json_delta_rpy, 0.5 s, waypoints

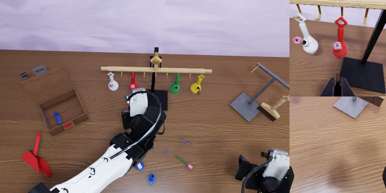R 203 -299 184, 76 -15 -63, -20 -98 0, 96. L 393 82 196, 89 14 -44, 16 -99 1, 10. Camera 66 59 849, 47 -1 -88, 1 -100 2

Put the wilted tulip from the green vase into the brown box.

{"right": {"rotation": {"roll": 0.1, "pitch": 0.1, "yaw": 0.0}}, "left": {"position": {"x": 18.1, "y": 196.1, "z": -29.3}, "rotation": {"roll": -1.7, "pitch": 8.3, "yaw": 12.8}, "grip": 0.04}}
